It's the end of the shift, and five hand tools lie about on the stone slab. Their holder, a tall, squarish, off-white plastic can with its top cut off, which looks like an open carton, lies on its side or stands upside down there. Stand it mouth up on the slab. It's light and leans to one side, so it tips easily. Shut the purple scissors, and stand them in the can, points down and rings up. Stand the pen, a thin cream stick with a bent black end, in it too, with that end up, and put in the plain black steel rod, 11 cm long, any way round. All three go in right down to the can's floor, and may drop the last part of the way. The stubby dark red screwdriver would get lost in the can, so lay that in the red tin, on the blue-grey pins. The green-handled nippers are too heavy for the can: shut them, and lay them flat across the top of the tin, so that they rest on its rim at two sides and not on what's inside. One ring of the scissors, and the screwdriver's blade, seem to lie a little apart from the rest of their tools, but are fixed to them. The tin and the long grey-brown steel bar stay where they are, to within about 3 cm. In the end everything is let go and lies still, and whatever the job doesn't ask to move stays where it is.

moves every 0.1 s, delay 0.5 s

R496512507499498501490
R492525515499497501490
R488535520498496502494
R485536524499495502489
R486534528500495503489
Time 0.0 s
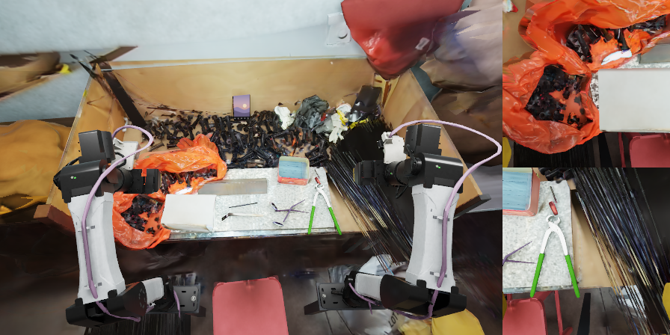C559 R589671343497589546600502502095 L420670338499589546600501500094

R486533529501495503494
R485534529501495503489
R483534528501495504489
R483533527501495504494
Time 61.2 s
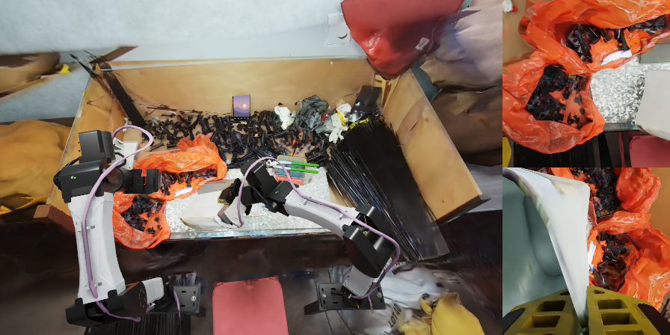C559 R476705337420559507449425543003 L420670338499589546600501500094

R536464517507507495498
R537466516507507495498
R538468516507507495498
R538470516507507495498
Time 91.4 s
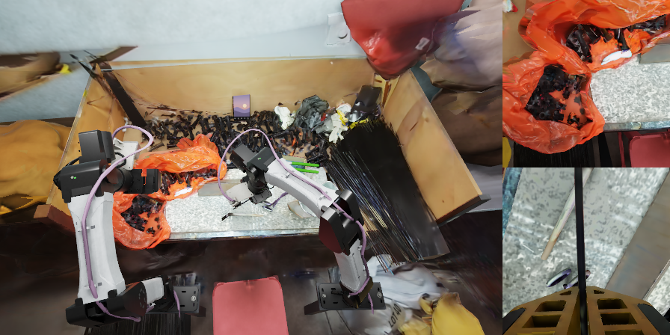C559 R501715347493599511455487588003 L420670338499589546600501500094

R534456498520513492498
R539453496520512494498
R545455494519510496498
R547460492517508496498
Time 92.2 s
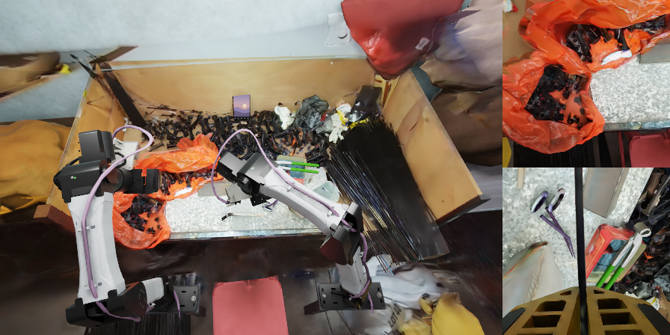C559 R512695345520588543470464588003 L420670338499589546600501500094

R544476495511505501498
R544476497512504502498
R545478496511504501498
R531481499510502501498
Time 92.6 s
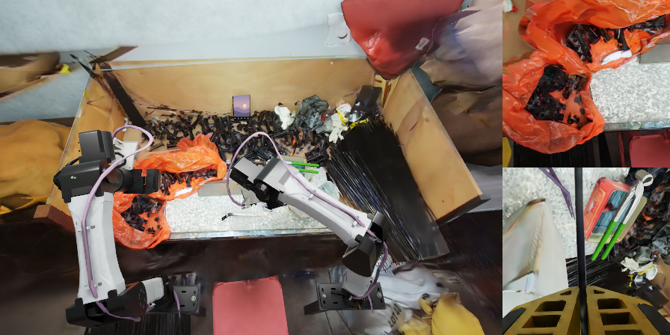C559 R525690341527583548470460587003 L420670338499589546600501500094

R530482499509501501498
R532484498509501500498
R541483496509502499498
R531482498509501500498
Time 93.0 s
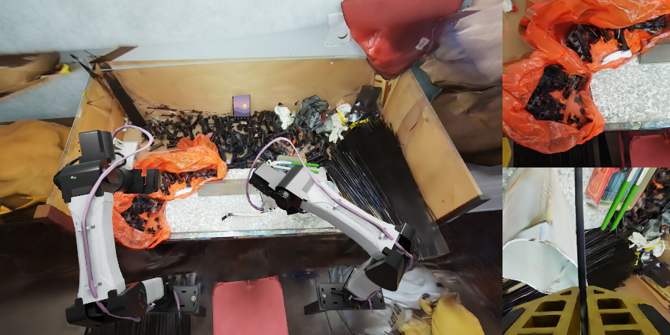C559 R540686338531580551474456586003 L420670338499589546600501500094

R531481498509501500498
R530484499509501499498
R533486498508501498498
R530485498508501499498
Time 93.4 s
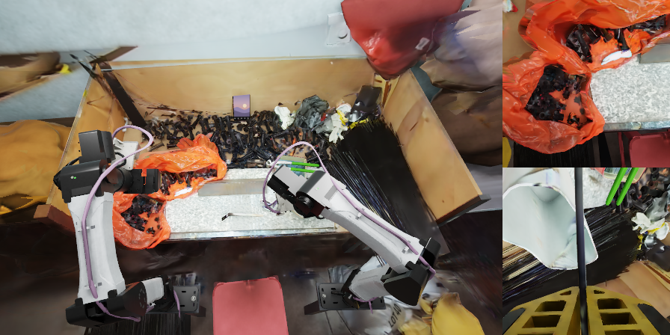C559 R550684335534578553475453585003 L420670338499589546600501500094

R520485500508500500498
R513493504507500499498
R508500506506499499498
R506503508506500500498
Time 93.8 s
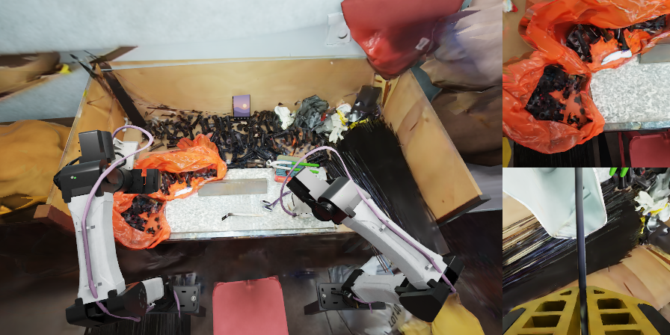C559 R561682333536575555477450583003 L420670338499589546600501500094

R505500508507500501498
R504497508508500502498
R503496508508500502498
R504497508507500502498
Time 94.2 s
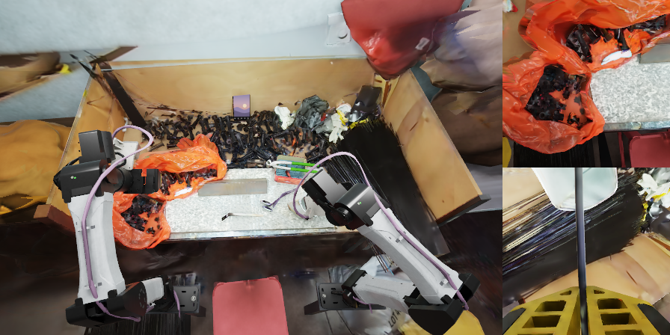C559 R567682331538574556476449583003 L420670338499589546600501500094

R504497508507500502498
R502495507507500502498
R500492507507500502498
R499490507507500502498
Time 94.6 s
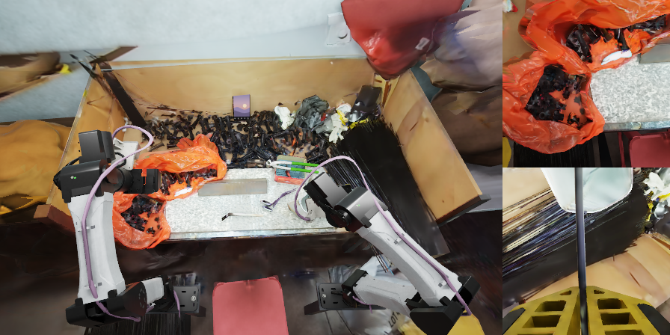C559 R569685332538573556475449583003 L420670338499589546600501500094

R499490506506500502498
R500490505506500501498
R500490505506500501498
R500491505505500501498
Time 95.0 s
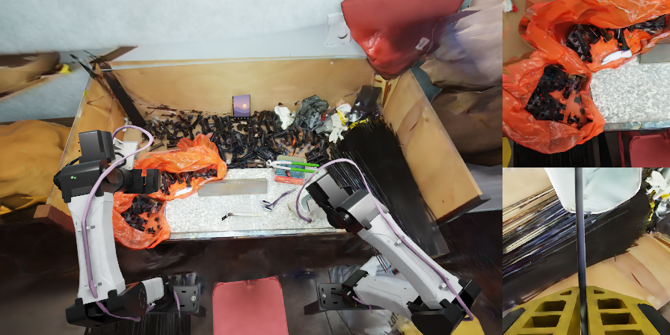C559 R570687332538573557475449582003 L420670338499589546600501500094

R500493503504500501498
R500495502
R500496502
R500498501
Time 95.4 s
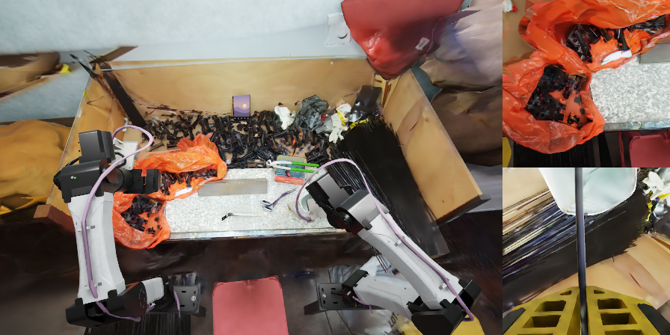C559 R569687333538572558476447581003 L420670338499589546600501500094

hold
hold
hold
hold
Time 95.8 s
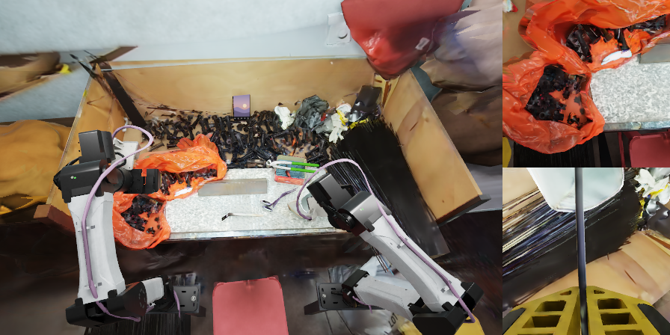C559 R569685334537570560476445580003 L420670338499589546600501500094

hold
hold
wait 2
R498511503
R495523507499500500498
